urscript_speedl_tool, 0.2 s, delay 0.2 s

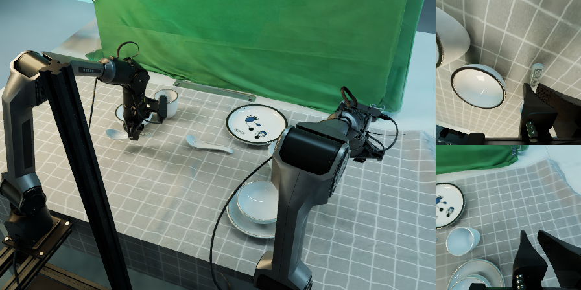R 322 706 743, 28 85 45, 86 0 -52, 27. L -239 787 915, -13 99 11, 2 11 -99, 17. Camera 838, 0 67 74, 100 0 0

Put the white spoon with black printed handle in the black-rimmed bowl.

speedl(in_tool([0.000, 0.000, 0.000, 0.00, 0.00, 0.00]), a=5) # right
rq_move(183) # right
speedl(in_tool([0.014, -0.123, -0.121, 0.17, 0.43, -0.86]), a=5) # left
rq_move(255) # left
